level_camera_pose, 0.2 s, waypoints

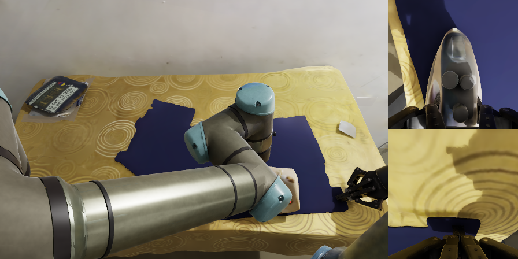R 379 758 341, -71 71 -3, 4 -1 -100, 2. L 121 680 376, 9 100 -1, 19 -1 98, 44. Camera 775, -6 77 64, 100 7 0
R595689335429571497504499400002 L530670344509600499519499598044

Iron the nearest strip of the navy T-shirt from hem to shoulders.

R595689335430571497503499400001 L523671343508600499519500598004
